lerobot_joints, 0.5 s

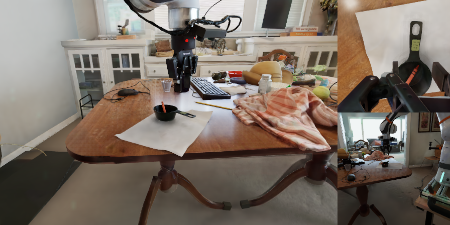R joints -2 26 -4 -107 4 134 -118, 636 -62 126, 1 1 -100, -95 -32 -1, 49. Camera 280 -522 265, 51 78 -37, 83 -55 -2
{"j1.pos": -2.4, "j2.pos": 25.7, "j3.pos": -3.7, "j4.pos": -107.1, "j5.pos": 4.3, "j6.pos": 134.0, "j7.pos": -117.6, "grip.pos": 56}

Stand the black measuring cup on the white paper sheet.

{"j1.pos": -1.9, "j2.pos": 24.4, "j3.pos": -3.9, "j4.pos": -108.3, "j5.pos": 3.0, "j6.pos": 133.7, "j7.pos": -116.3, "grip.pos": 55}
